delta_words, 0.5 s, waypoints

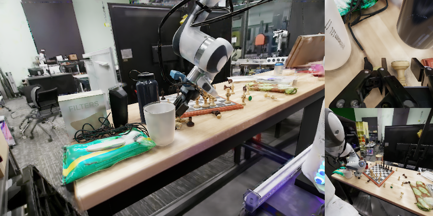R 10 245 594, -65 76 -4, -4 3 100, 45. Camera 273, -3 31 95, 100 9 0

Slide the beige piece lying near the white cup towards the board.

R left 4 down 9 away 5 tipaway 2 close 6
